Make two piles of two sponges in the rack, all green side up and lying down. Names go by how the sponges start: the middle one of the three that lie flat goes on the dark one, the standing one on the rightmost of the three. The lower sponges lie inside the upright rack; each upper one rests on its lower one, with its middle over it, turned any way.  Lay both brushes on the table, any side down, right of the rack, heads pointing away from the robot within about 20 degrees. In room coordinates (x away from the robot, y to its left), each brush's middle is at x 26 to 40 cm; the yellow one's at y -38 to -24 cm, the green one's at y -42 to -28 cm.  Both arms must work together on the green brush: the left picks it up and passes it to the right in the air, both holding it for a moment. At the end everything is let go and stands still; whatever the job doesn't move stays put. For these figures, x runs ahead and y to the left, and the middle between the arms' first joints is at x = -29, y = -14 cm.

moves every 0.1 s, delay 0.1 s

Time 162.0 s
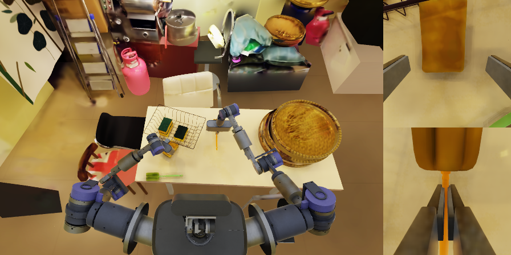C559 R542840437500599517600500498003e590782355 L459838404515596521584498446084e384797340

R500522500 L504528505
R501515500 L503519503
R501507500500499500534 L501509502500500500462
R500501500500499500534 L500503500500500500462e503503496
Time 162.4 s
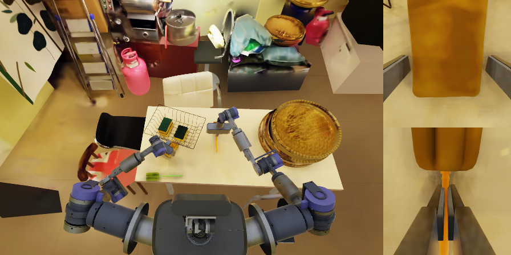C559 R543847438501599516600500499017e590783353 L459847406515597521584499446066e383798338

R499500500500500500519e495500498 L500501500500500500480e503503496
Re495500498 L501500500500500500492
R500492498 L500500500500501500492
R500483497 L500500500500501500492
